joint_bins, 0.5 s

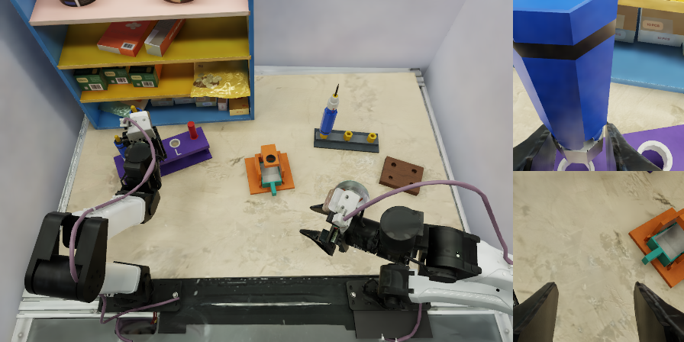R joints 75 29 42 -29 14 -8, 103 -89 262, 47 84 -28, 88 -43 18, 47. L joints -10 77 24 45 -23 -4, 387 308 149, 96 24 -15, 25 -97 3, 29. Camera -165 22 949, 49 0 -87, -1 -100 0

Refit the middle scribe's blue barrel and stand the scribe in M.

128 128 128 128 128 128 139 128 140 123 144 128 128 0
